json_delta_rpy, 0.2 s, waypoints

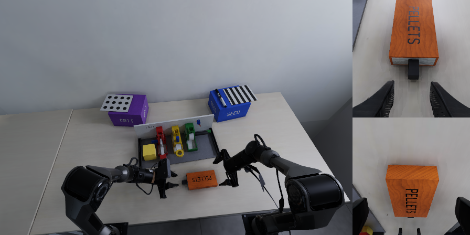R 214 -169 74, -2 50 -87, -100 -8 -2, 97. L 202 36 53, 4 -76 -64, -100 -6 0, 41. Camera -77 17 874, 62 -1 -79, -6 -100 -3

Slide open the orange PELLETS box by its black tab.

{"right": {"position": {"x": -1.3, "y": -2.6, "z": -5.2}, "rotation": {"roll": -0.4, "pitch": 1.0, "yaw": -0.8}, "grip": 0.98}, "left": {"grip": 0.42}}
